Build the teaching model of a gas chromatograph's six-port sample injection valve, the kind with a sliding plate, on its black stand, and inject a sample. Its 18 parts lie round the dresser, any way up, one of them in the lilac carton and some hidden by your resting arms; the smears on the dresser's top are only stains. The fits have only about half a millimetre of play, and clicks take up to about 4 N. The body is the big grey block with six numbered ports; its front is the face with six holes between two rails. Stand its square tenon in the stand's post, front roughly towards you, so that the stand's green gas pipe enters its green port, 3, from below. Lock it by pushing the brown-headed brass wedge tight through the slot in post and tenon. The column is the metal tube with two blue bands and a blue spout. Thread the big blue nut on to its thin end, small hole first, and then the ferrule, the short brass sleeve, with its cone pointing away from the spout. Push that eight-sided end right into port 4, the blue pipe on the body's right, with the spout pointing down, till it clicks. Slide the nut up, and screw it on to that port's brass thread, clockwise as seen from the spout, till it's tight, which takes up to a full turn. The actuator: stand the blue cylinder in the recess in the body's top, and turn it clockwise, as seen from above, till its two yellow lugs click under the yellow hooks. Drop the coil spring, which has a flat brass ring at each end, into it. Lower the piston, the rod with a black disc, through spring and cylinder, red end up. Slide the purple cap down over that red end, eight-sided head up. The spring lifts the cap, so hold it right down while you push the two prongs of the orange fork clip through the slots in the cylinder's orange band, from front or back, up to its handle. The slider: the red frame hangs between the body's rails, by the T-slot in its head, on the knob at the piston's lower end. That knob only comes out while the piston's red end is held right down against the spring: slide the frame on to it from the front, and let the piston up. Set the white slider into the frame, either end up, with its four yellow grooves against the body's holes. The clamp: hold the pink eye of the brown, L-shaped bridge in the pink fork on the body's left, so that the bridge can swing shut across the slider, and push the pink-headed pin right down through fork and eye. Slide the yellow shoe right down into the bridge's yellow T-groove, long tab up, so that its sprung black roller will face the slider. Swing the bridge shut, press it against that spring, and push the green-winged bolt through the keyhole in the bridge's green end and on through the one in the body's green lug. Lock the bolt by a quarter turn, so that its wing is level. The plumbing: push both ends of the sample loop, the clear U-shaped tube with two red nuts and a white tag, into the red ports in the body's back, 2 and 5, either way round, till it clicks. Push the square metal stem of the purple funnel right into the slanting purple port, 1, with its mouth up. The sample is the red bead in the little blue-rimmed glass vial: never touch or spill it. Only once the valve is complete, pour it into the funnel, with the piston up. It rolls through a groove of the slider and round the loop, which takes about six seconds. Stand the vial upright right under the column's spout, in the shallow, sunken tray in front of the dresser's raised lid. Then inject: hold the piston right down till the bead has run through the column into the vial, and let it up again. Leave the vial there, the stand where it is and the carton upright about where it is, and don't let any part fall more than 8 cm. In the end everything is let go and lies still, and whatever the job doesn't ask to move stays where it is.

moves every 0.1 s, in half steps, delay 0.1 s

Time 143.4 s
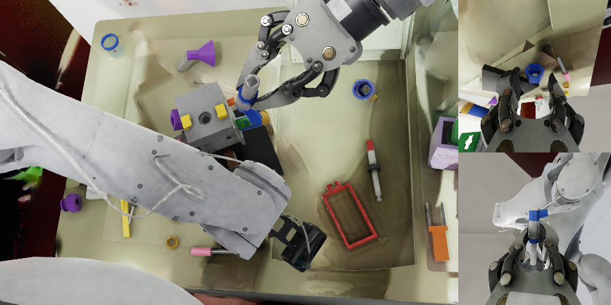C566 R476613306418541461555539426019e559558265 L457705294479597515441500419051e409598302

R511522505502502494490 L497514500
R511522505500502493490 L497516500
R509522504500502493490 L497514500
R509522504500502493490 L497514500
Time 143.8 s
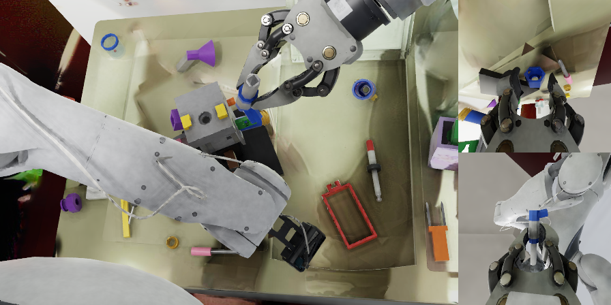C566 R477613306417541461554539426019e559558265 L457708295479597515441499420051e409600302

R511522505500502493490 L499514502
R511522505502502494490 L500508500
R509522504502502494490
R509524504500502493490
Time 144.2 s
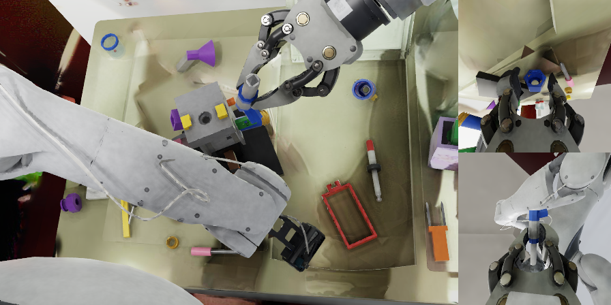C566 R477613306417541461554539426019e559558265 L456710295479597515441499420051e409601301

R509522504500502493490
R511522505500502493490
R511522505500502493490
R511522505502502494490
R511522505502502494490
R509522504500502493490
R509522504500502493490
R509522504500502493490
R509522504502502494490
R509522504502502494490
R511522505500502493490
R510522507500502493490
R510522507500502493490 L500500500500500500460
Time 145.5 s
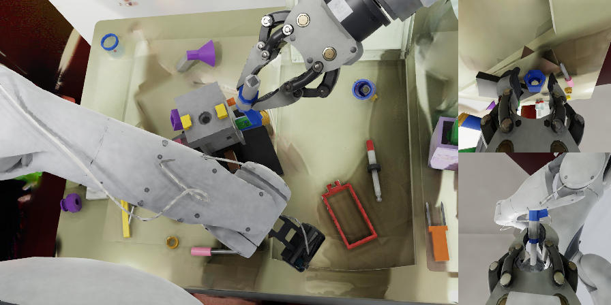C566 R477613306417541461554539426019e559558265 L456710295479597514440499420051e409601301

R509522504502502494490 L500500500500500500460
R509522504502502494490 L500500500500500500460
R509522504500502493490 L500500500500500500460
R511520505500502493490 L500500500500500500460
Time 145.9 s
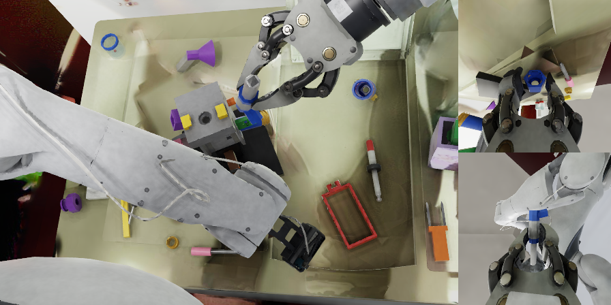C566 R477613306417541461554539426019e559558265 L456710295479597514440499420042e409601301

R511520505502502494490
R510522507502502494490
R510522507500502493490
R511522505500502493490
R509522504502502494490
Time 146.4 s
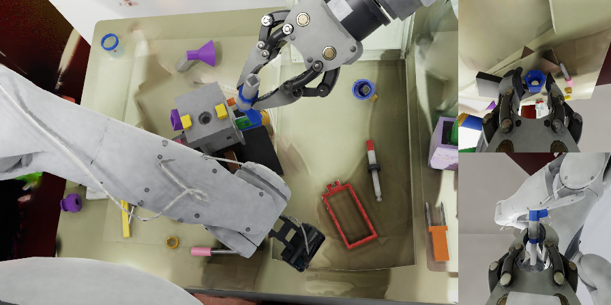C566 R477613306417541461554539426019e559558265 L456710295479597514440499420042e409601301

R509522504502502494490
R509522504500502493490
R511520505500502493490
R511520505500502493490
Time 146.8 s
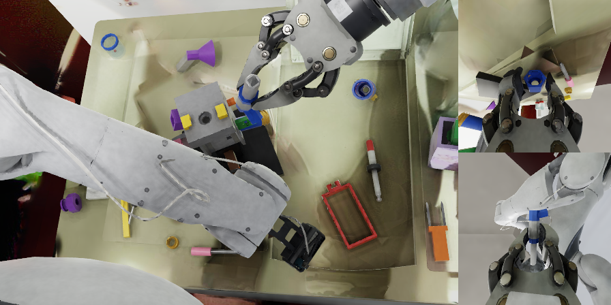C566 R477613306417541461554539426019e559558265 L456710295479597514440499420042e409601301

R511520505502502494490
R509522504502502494490
R509522504502502494490
R509522504500502493490
R510522507500502493490
R510520507502502494490
R511520505502502494490
R509522504500502493490
R509522504500502493490
R509522504502502494490
R509522504502502494490 L500500500500500500514
R511520505500502493490 L500500500500500500514
R511520505500502493490 L500500500500500500511
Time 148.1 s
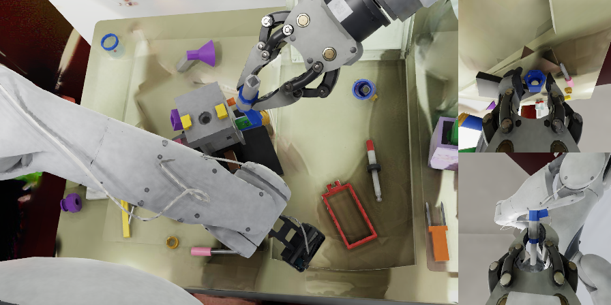C566 R477613306417541461554539426019e559558265 L456710295479597514440499420047e409601301

R511520505502502494490
R511522505502502494490
R510522507500502493490
R509522504500502493490
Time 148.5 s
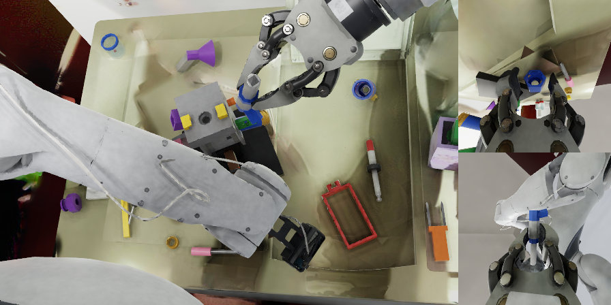C566 R477613306417541461554539426019e559558265 L456710295479597514440499420054e409600302

R509522504500502493490
R509522504502502494490
R511522505502502494490 L507462493
R511522505500502493490 L517422487
R509522504500502493490 L516442495
R509522504502502494490 L506480502
R511522505502502494490
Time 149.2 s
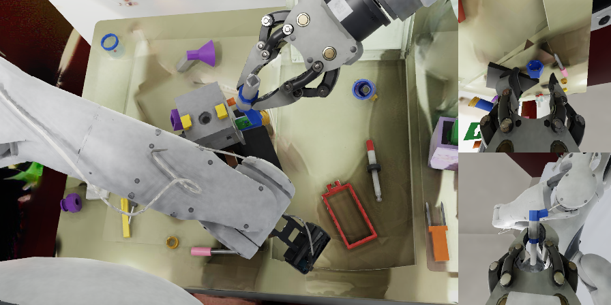C566 R477613306417541461554539426019e559558265 L459701293479597514440499420054e409596303

R511520505500502493490
R511520505500502493490
R510522507502502494490
R510522507502502494490
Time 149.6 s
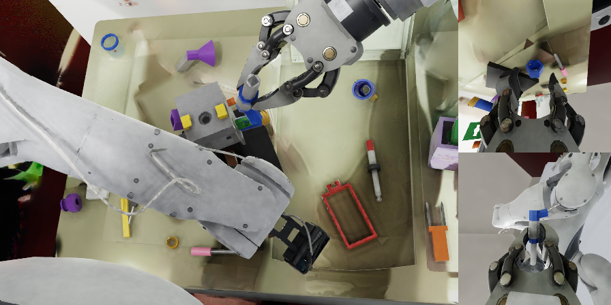C566 R477613306417541461554539426019e559558265 L458701293479597514440499420054e409596303

R509522504500502493490
R509522504501502491490
R509522504501502491490
R509520504502500494490
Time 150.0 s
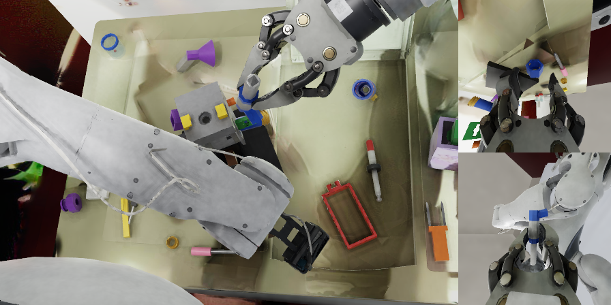C566 R477613306418541461554539426019e559558265 L458700293479597514440499420054e409596303

R509520504502502494490
R510522507500502493490
R511522505500502493490
R511522505500502493490
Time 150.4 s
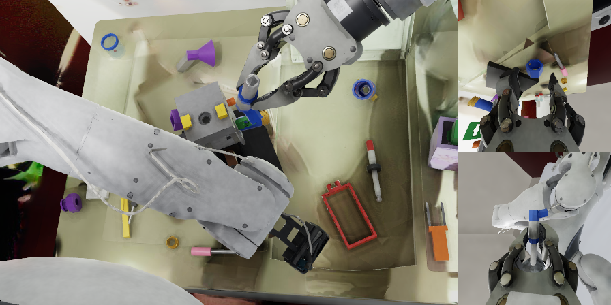C566 R476613306418541461554539426019e559558264 L458700293479597514440499420054e409596303

R511522505502502494490
R511522505502502494490
R537514497505506484490
R565508488508512476490
R578498487510514475490
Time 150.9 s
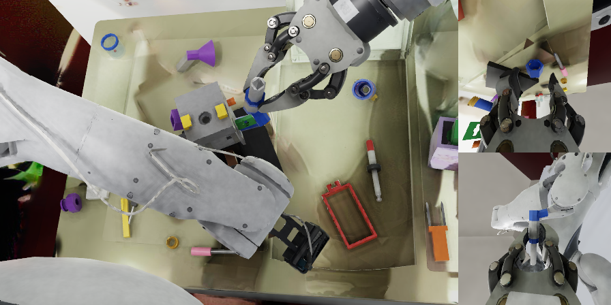C566 R480612305419546463555537425019e560557262 L458700293479597514440499420054e409596303

R556502494508510481490e511468451
R555500495510510483490e504462454
R570502489509512474490
R581496487510514473490
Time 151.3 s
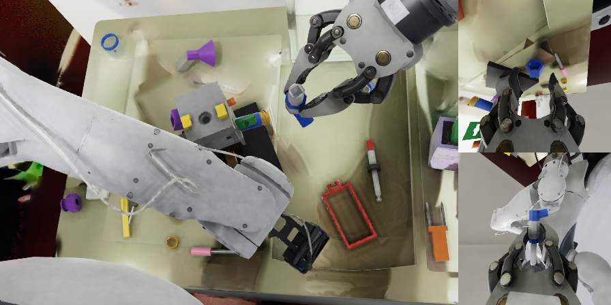C566 R491609302423556471554535424019e564551250 L458700293479597514440499420054e409596303

R556500494508510481490
R556498494509512484490e495470452
R573500488508514479490e491460441
R580496489509514474490
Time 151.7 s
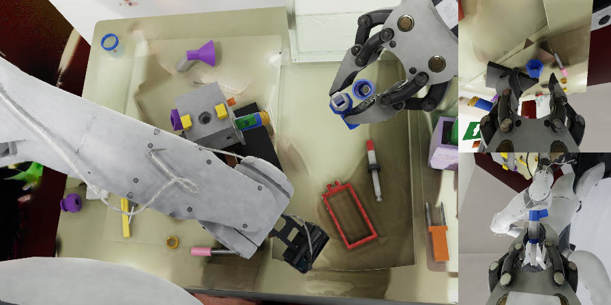C566 R502606299427565479552533422019e566547239 L458700293479597514440499420054e409596303

R559500493508510479490
R550502496507508483490
R549504494505508484490e475462470
R547504497505510486490e466452475
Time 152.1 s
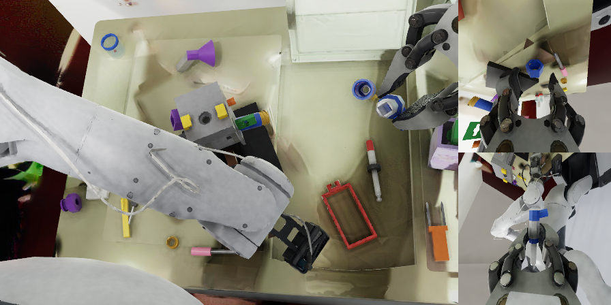C566 R511604296433573486552532420019e565543229 L458700293479597514440499420054e409596303

R545506496503508482490
R541508498503506485490
R534508500504506488490
R532510501503506490490e465464497
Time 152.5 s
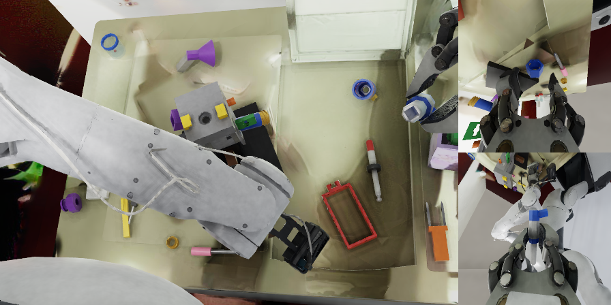C566 R516602295437577490551531419019e560537225 L458700293479597514440499420054e409596303

R530510499501506488490e454454502
R534512497498506486490
R533510499501504488490
R528512503501504491490e476478502
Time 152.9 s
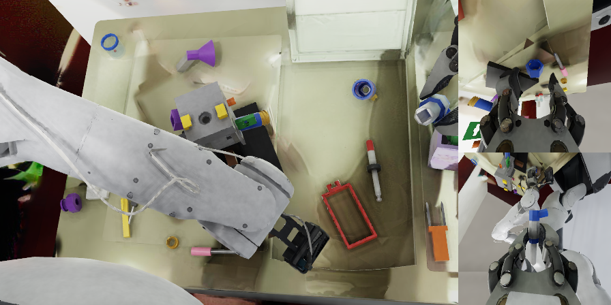C566 R519601294439579492550530419019e554531224 L458700293479597514440499420054e409596303

R521512505500504493490e476480505
R520514502499504492490
R518514503500504493490
R518514503500504493490
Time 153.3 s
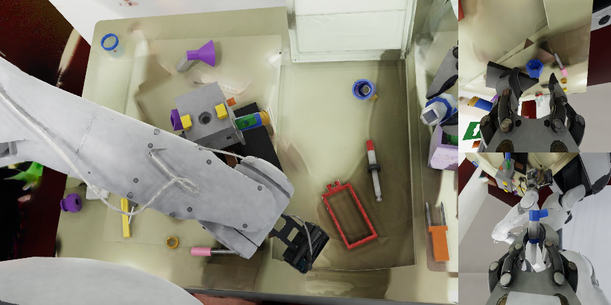C566 R520601294440580493550530419019e552529224 L458700293479597514440499420054e409596303

R518512503500502493490
R518512503499502494490
R518512503499502494490
R519514504500502493490
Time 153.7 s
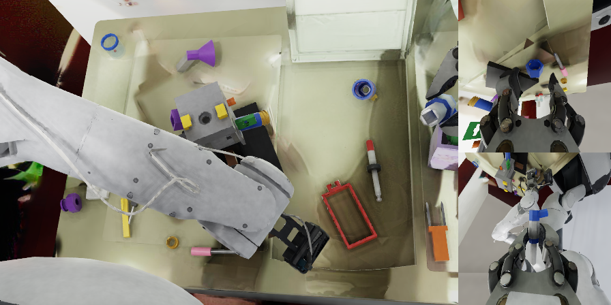C566 R519601294440579493550530419019e552529224 L458700293479597514440499420054e409596303

R519514504500502493490
R518514506500502493490
R518514506500502493490
R516512505500502493490
R518512503500504493490
R519512504500504493490
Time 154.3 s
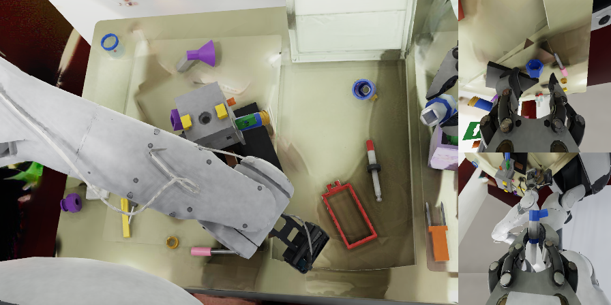C566 R520601294440580493550530419019e552529224 L458700293479597514440499420054e409596303

R518514503499502494490
R516514505
R518514506500502493490
R519512504502502494490
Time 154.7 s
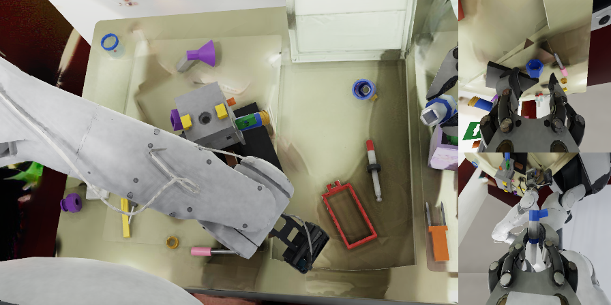C566 R520601294440580493550530418019e552529224 L458700293479597514440499420054e409596303

R518512503502502494490
R518514503500504493490 L512472504500512493476
R518514503500504493490 L523444506499524484476
R516512505499502494490 L527430510498528482485
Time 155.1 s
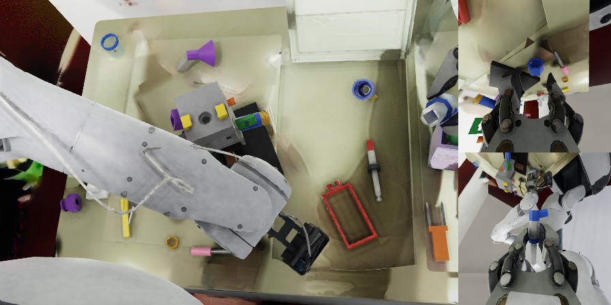C566 R520601294440580493550530419019e552529224 L460697294483597515436501423040e407593304

R516512505499502494490 L525430510498528482500
R518514506500502493490 L526430509500528480500
R519514504500502493490 L526430509500528480500
R518514503500502493490 L526430509498528482500
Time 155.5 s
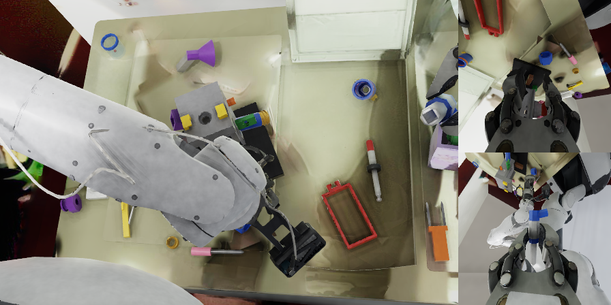C566 R520601294440580493550530419019e552529224 L465683295500599516422510438031e400583307

R518512503500502493490 L525428510498526482500
R518512503500502493490 L526428509500526480500e448476504
R516512505500502493490 L526428509500528480500e446484503
R516514505499502494490 L525432506497528480500
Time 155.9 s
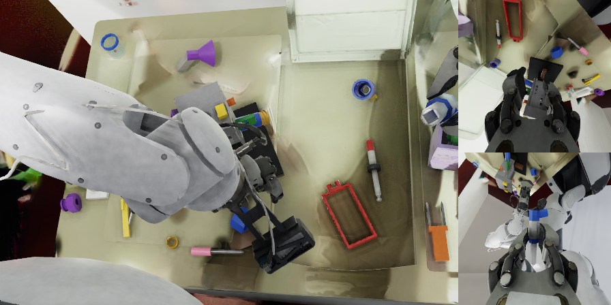C566 R520601294440580493550530419019e552529224 L470669297517598513413521455031e391576308

R518514503499502494490 L524430508497526480500
R518512503500504493490 L514458505499514487500
R519512504502504494490 L505486504
R516512505501502496490
